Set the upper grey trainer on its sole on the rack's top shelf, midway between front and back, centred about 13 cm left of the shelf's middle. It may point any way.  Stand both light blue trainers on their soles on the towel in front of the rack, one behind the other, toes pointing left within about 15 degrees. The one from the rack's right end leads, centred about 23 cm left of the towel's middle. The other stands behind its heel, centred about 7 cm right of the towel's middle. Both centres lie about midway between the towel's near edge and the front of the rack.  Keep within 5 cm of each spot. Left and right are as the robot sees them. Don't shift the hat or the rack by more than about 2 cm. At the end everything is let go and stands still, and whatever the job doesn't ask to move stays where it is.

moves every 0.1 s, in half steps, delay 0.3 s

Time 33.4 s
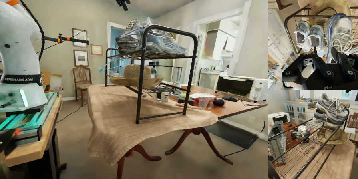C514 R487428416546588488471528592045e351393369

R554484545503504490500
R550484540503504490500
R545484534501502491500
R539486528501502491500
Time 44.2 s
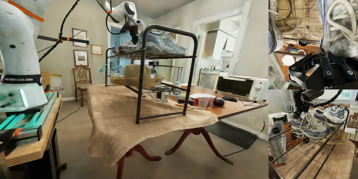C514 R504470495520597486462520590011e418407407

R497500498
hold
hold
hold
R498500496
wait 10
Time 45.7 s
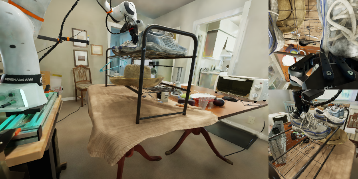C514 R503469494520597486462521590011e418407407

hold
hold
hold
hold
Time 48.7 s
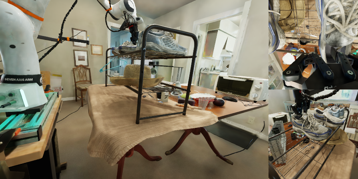C514 R503462495520597488463519591042e417406407

R507468434497536505500
R509474425497540505500
R507476431497536505500
R507472421499540504500
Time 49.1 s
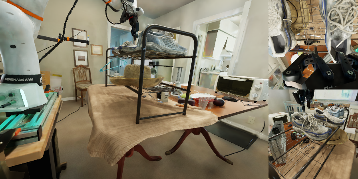C514 R502451488518597485474519595042e416405406

R506468416499542504500
R501474425498538503500
R501476420498540503500
R500478414497542505500
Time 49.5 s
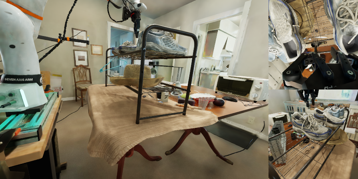C514 R505448479514597483491519598042e416404404

R497484424497536505500
R497488417497540505500
R496490412497542505500
R493494424497538505500
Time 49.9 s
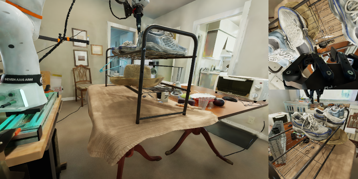C514 R507444468510598481510518598042e415402401

R491498415497538505500
R490500410497542505500
R488502420497536505500
R488504413497538505500
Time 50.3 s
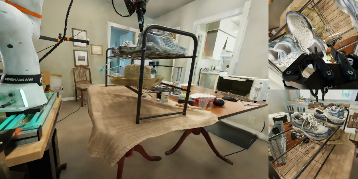C514 R509442457506598480527518595042e415401398

R487508410497542505500
R485508421497538505500
R486508416497540505500
R485508411498542506500
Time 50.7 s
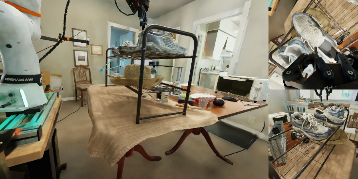C514 R510442445501598480544518588042e414399394

R484508422498536506500
R486508416498538506500
R485508414497542505500
R486508426497536505500
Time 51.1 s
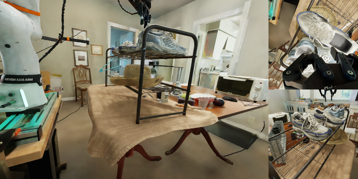C514 R511443433496598480560518578042e412397390

R485508421498538506500
R486508416499542504500
R485508428499536504500
R485508424498538506500
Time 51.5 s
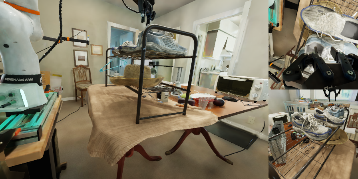C514 R512444422492598481572518567042e411396387

R488508420498540506500
R488508433498536506500
R488508428498538506500
R487506432499538504500
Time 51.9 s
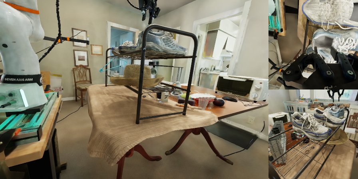C514 R513446409488598484584519551042e410395384

R487506435499536504500
R485502455499526504500
R484502464499522504500
R485502472498520506500
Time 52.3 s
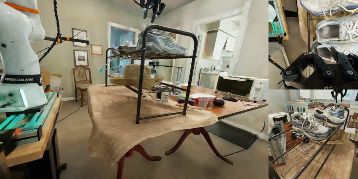C514 R514447398485598487592519535042e410395381

R485502472498518506500
R487502474498516506500
R487502476501514506500
R487502481501514506500
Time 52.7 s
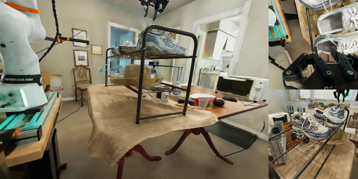C514 R514448391483598489595519525042e410395380

R487502484499512504500
R487502484498512506500
R488502486498512506500
R487502491498510506500
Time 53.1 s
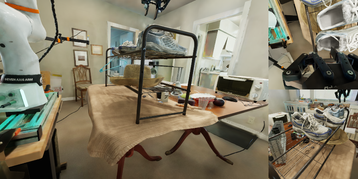C514 R514448387482598490596519519042e410395379

R488500496498506506500
R487500501499504504500
R486500502501504506500
R486500502501502506500
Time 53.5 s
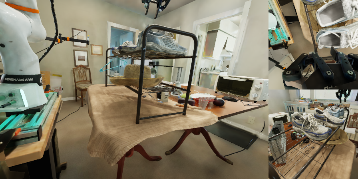C514 R514448385482598491597519515042e410395378

R487500501498502506500
R490500500
R494500501
hold
hold
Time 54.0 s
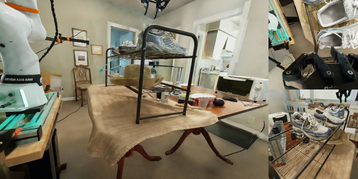C514 R513448385480598491597521514042e410395378

hold
R503498502
R503498502
R504498501
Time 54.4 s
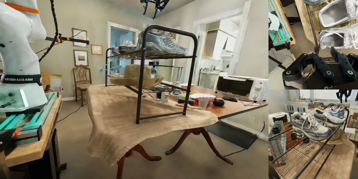C514 R512448385479597491597522513042e410395378

R504498501
R504498498
R504500498
R504500498
R502500497
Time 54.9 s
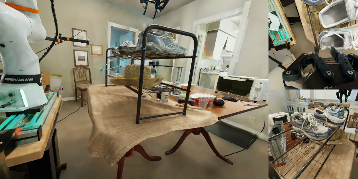C514 R512448385479597491597522513042e410395378

R502500497
hold
hold
hold
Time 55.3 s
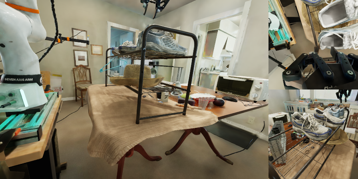C514 R512448385479597491597522513042e411395379

hold
R493530500501502498500
R488560499
R487564501
R484574498
R481570499
R480554498503502495500
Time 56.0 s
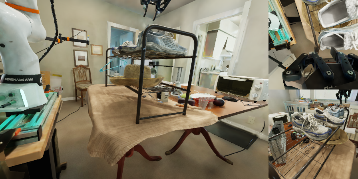C514 R512451385478597490596523513042e411395379

R477548498503504495500
R480542498505504493500
R481540499503506492500
R481534499505504493500
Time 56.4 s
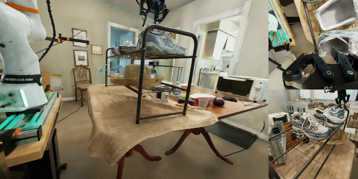C514 R512461385477597490596525512042e410395378

R482530502505510493500
R484526501505514493500
R486524502505520493500
R485524504505522493500
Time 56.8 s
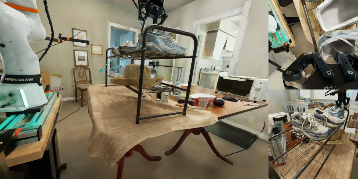C514 R510466384477597490596524510042e409394378

R487526505507522493500
R487520505507516493500
R488514506507510493460
R488510506507506493460
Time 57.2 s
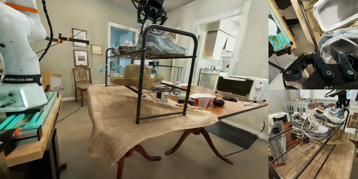C514 R510468383476597490597524503042e408394378

R490506507507506493461
R490506507506504495472
R495510504505504493482
R496512499502502497488
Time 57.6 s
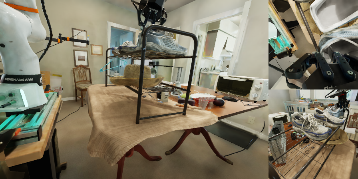C514 R509470383476597491597524498028e408394378

R497510500503502500487
R499510502502500501487
R499508502
R499508502
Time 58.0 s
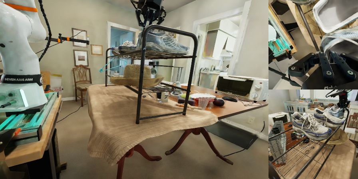C514 R508470384479598494598521497013e405393377

R500508503
R500508503
R500508503
R500508503
R500508503
R500508503
R500508503
R500508503
R500508503
R500508503
R493460500
R484410498
R476362495
R473322493
R479350495
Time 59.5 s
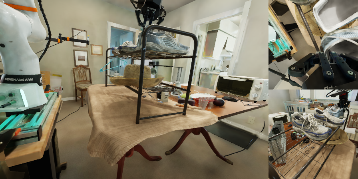C514 R508469384479598495598521496013e404392377

R474358499
R466368503
R453378511498484503490
R442386520497470500490
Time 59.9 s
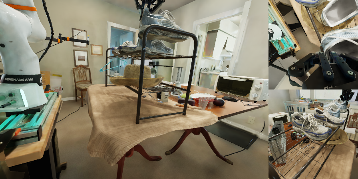C514 R504452384480598496598520496013e401392377

R425408533497456500490
R415428538496450502490
R423446529493456503490
R418460526493456503490
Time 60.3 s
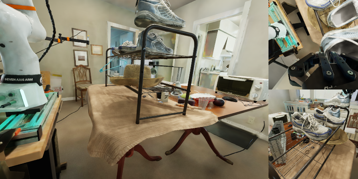C514 R499438386480598496598520502013e398391377

R414466525493454503490
R420470519493458503490
R415472523492456501490
R412476528493454500490
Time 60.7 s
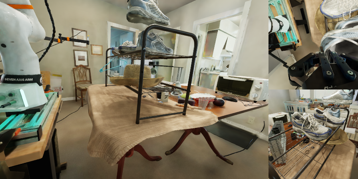C514 R489432394482598492595520523013e389389377

R425478520493458500490
R424484525493456500490
R425488530494452498490
R439490523494460498490
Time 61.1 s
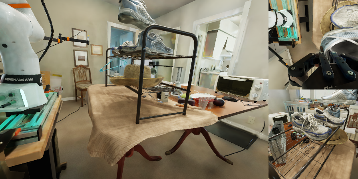C514 R480431399483598489590520539013e381388376

R442498530495456497490
R443504536495454497490
R455502529495458497490
R453508535496458495490
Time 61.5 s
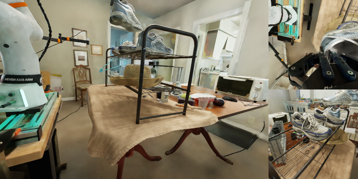C514 R468432407485598484579521558013e372389375

R452514540496454495490
R459512534498458496490
R455516539498456496490
R454518544498454496490
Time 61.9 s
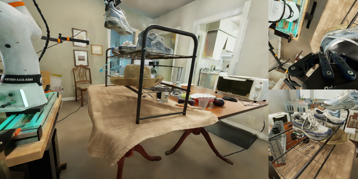C514 R460436414488598481566522572013e365389373

R461514541498458496490
R458518546500456497490
R457520550500454497490
R462516544501458498490
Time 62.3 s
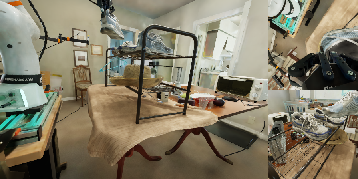C514 R454441420492597479553522582013e361390371

R459520547501456498490
R460526550501452498490
R467520543501458498490
R468526546501456498490
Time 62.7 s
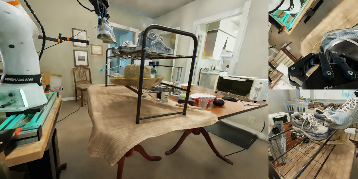C514 R447449429498597477534522591013e357391369

R468530549501452498490
R473522542501458498490
R472530544501468498490
R473534545501478498490
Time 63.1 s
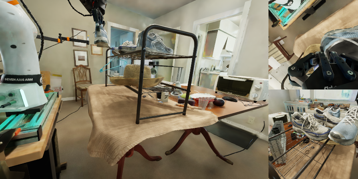C514 R442456436502597477516522596013e356392367

R475538546500482500490
R477546550500488500490
R480552552500490500490
R482558556
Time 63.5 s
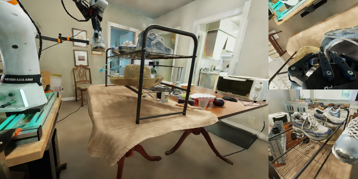C514 R437465442506597478503522598013e355392366

R487544550
R490546549
R491550550
R491558555
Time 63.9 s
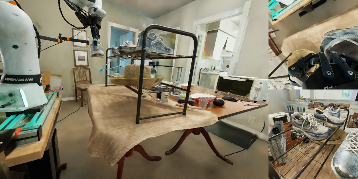C514 R434476447507597478499522598013e357392368

R493546549
R493550549
R495554553
R495562555
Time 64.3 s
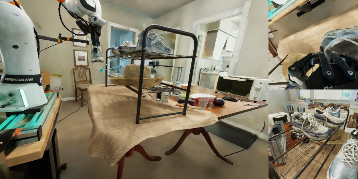C514 R432487452507597479499522598013e360390372

R498548548
R500552549
R504554550
R504562554
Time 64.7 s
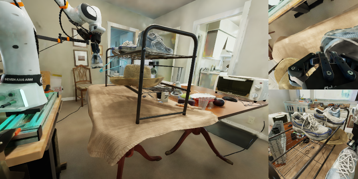C514 R430498457506598479500521598013e366389376

R505552548
R505556548
R509560550
R509568553
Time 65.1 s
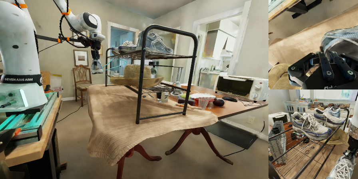C514 R429509461506598479500521598013e373389382

R510556549
R510562544
R516566543
R520570541
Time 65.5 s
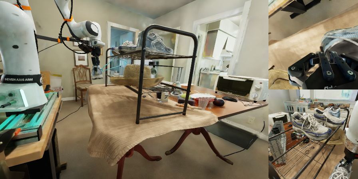C514 R428518464506598479500521598013e380389388

R519554538
R519548535
R525540535
R527534534
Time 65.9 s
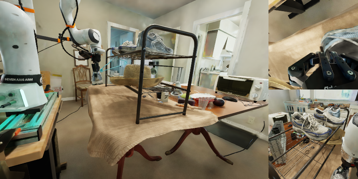C514 R427530467506597479500521598013e389392394

R527528534
R526516533
R524512532
R524508532
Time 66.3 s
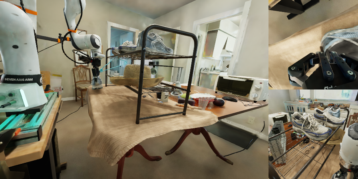C514 R427540467505598478499522598013e396394399

R524508532
R524508532
R522510531
R522510531
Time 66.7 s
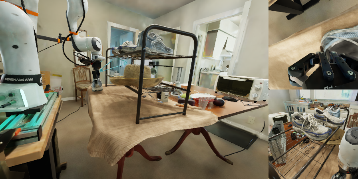C514 R427544467505598478500522598013e400396402

R522506531
R522500531501496496490
R522494531501496496490
R522490531499496494490
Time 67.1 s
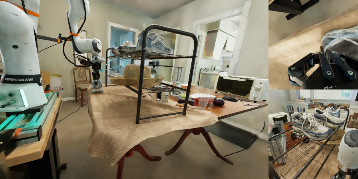C514 R427546467504598478500522598013e402397403

R522488531499494494490
R522490531499494494490
R519490525498496496490
R512494514
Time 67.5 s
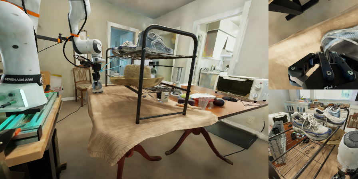C514 R427547468504598479500521598013e403398404

R507498505
hold
R501500496
R499498494
